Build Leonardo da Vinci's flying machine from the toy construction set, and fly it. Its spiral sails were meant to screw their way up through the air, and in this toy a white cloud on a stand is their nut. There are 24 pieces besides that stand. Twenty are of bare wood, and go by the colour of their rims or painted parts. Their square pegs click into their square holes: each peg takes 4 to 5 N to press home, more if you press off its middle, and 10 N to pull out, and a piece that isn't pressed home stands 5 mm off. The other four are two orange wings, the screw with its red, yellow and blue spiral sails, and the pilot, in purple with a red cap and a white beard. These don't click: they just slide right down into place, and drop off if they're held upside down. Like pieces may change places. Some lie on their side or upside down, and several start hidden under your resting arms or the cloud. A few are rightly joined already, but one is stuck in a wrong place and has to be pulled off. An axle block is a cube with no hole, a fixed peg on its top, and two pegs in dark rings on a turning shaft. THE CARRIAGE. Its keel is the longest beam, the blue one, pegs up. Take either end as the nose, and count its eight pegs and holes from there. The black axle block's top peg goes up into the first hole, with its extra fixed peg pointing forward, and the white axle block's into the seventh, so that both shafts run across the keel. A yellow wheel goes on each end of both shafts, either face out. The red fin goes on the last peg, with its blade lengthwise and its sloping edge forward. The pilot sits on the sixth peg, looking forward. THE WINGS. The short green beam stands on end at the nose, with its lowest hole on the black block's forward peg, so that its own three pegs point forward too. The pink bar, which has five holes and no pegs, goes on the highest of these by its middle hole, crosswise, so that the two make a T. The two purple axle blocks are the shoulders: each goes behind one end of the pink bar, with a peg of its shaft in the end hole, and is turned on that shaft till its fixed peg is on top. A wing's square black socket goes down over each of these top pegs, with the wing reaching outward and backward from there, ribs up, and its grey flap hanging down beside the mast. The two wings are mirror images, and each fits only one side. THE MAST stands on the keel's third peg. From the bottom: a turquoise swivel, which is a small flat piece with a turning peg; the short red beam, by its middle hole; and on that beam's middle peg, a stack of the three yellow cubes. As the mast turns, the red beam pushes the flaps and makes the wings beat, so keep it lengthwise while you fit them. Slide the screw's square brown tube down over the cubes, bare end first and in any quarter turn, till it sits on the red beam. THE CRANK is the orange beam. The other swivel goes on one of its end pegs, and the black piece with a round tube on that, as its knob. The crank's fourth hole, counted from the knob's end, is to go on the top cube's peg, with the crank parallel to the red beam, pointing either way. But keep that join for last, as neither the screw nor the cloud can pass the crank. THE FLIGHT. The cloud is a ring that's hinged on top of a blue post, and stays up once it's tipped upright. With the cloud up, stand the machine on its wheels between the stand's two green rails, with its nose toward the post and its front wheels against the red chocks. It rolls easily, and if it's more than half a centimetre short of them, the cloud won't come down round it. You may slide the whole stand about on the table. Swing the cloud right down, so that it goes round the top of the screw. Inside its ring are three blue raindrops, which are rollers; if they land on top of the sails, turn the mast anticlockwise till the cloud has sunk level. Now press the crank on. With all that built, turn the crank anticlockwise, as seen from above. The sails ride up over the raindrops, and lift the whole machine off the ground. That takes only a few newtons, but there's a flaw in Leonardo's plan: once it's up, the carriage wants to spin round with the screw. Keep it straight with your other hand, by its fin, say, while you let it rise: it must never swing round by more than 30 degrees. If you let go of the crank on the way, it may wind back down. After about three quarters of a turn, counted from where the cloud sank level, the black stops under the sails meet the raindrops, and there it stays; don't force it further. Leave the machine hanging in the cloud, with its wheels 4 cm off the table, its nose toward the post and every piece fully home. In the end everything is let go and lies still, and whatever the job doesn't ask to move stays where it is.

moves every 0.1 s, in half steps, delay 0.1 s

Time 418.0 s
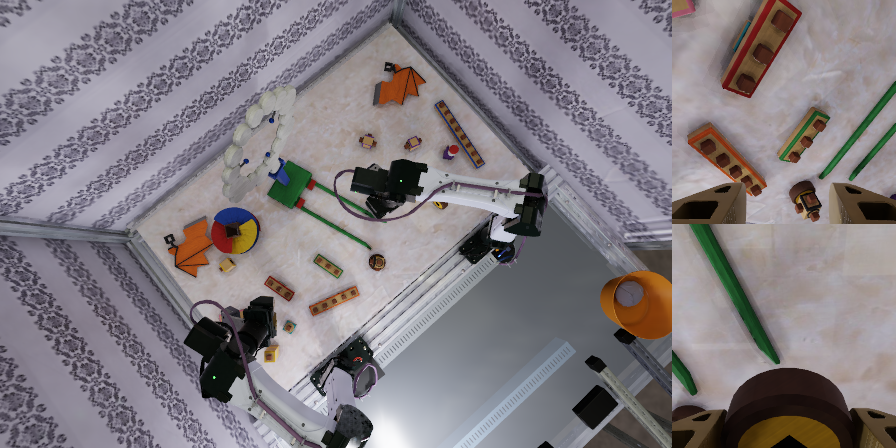C583 R531709284501600499579500561051 L456697219520590540495461592036

R515468442 L484492494500500516500
R513470441502504504490 L484492494500500516500
R510472425 L484492494500500516500
R510472441 L484492494500500516500
R511478444500502506490 L484492494500500516500
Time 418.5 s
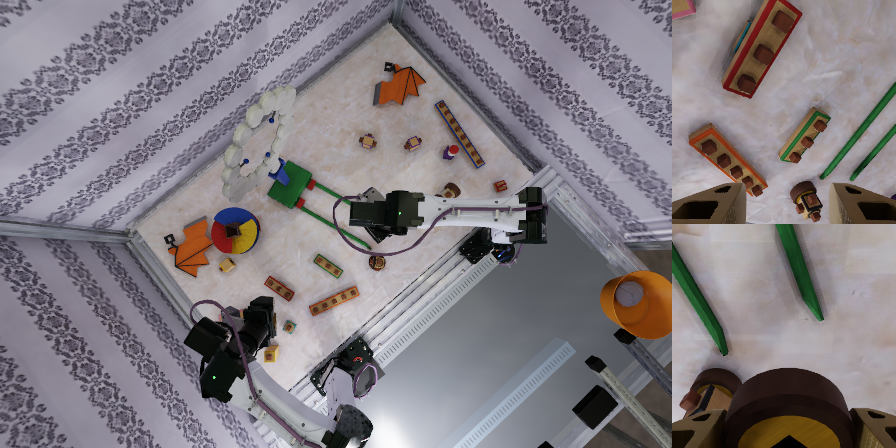C583 R530708270501600500577499563051 L456697219520590539495461592036

R508484444500504506490 L485490496501500514500
R507488430500502506490 L487490497503498513500
R502484444501502508490 L487494500502498510500
R500494448501504508490 L487496503502498507500
R498504456500506506490 L489498504502498507500
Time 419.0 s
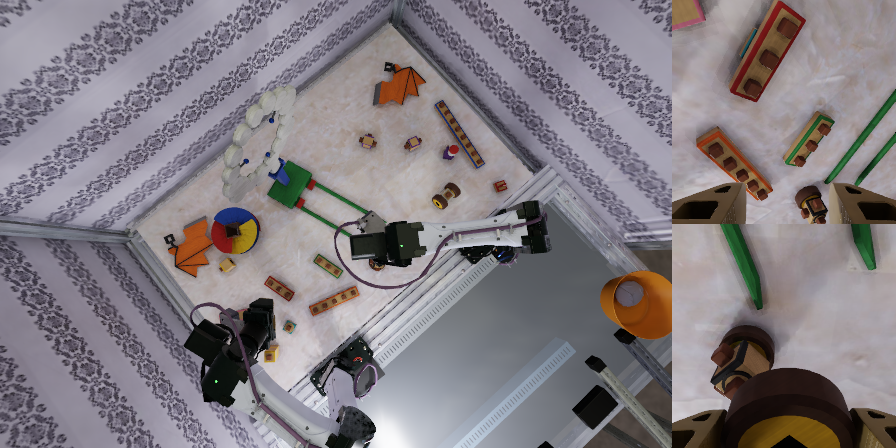C583 R531709256501600500576500565051 L455696217517591538497461592036

R497508453500506506490 L489498504502498507500
R497504463 L489498504502500507500
R498512475500506503490 L489498504503500505500
R497518485502506501490 L491498505503498505500
R499520483 L491498505503498505500
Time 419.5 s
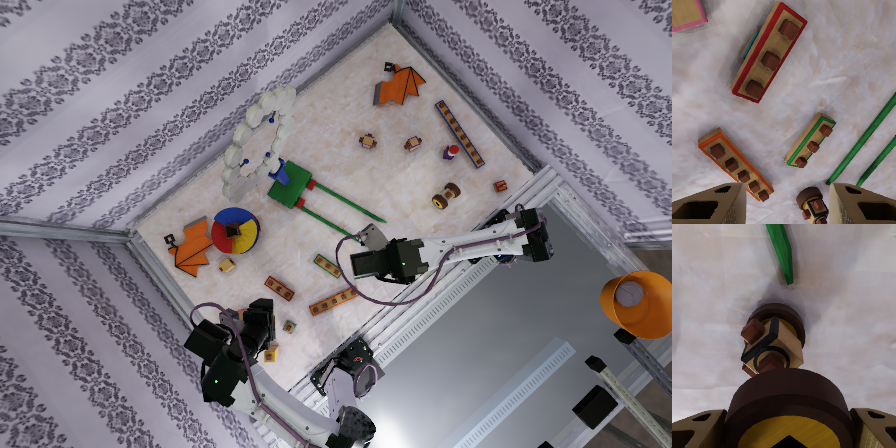C583 R530711248499600499577502564051 L455696217517591538497462592036

R500516484 L491498505503498505500
R498514490 L491498505503498505500
R498514496 L491498505503498505500
R498516499502504501490 L492498504
R501514498 L495498503
